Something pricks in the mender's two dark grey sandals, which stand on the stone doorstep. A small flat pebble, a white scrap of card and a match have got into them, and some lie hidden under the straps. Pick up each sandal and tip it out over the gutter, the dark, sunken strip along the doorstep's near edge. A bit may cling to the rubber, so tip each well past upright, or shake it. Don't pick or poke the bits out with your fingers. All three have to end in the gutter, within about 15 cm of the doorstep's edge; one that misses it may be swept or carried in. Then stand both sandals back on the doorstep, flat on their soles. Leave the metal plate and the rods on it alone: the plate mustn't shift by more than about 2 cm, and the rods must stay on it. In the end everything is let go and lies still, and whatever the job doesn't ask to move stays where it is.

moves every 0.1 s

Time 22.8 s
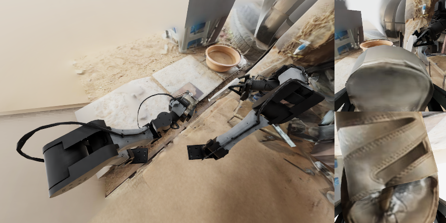C566 R608616351430550552435487425095 L534604310569497572572494431081

R510483494518508514490 L493481485510505493490
R508481498515506510490 L495487487507504496490
R505482499514506510490 L495489488507503497490
R503482500514506509490 L494488489507503496490
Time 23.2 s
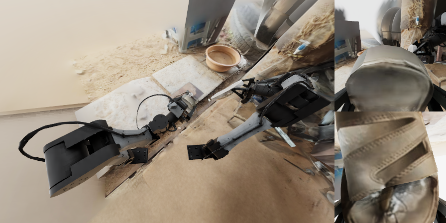C566 R613616348431541560431489428095 L533600308571488569569495428081

R503483499513506510490 L493487490507502496490
R504483499512506508490 L494489490506502497490
R504482500512506508490 L494490491505502497490
R502483500511505508490 L494490491506502497490
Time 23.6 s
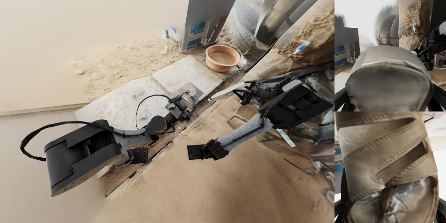C566 R616616346432535564429490430095 L533598307572482567568495427081

R503483501511505508490 L493490492506502497490
R503484501511505508490 L493491492505502497490
R501485502509505507490 L494493493504501498490
R499484503508504506490 L494494494503501499490
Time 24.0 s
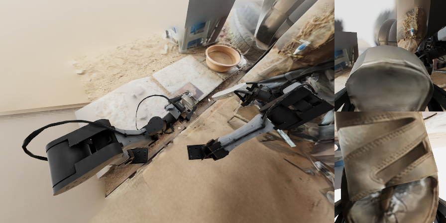C566 R617616344433531567428491431095 L532596306572479566566495425081

R498483504507504506490 L495495495
R498482505507503505490 L494494495503500499490
R498482505507503505490 L494494495503500499490
R498482505507503505490 L494495495
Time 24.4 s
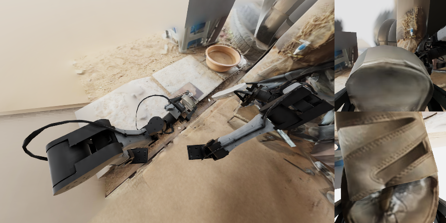C566 R617616344433531567428491431095 L532596306573479566566495425081

R498482505507503505490 L494495495
R498482505507503505490 L494495495
R498483505507503505490 L494494495
R498483505506504505490 L494494496503500499490
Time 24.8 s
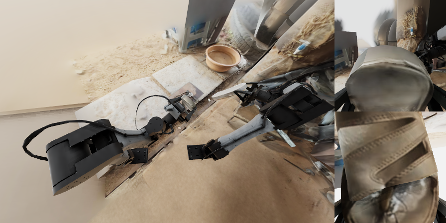C566 R617616344432530567428492431095 L532597305573479566566495425081

R498483505506504506490 L495493496
R498482505506504506490 L496492496503500499490
R497481504506503506490 L496493496503500499490
R497481504506503506490 L496492496503500498490
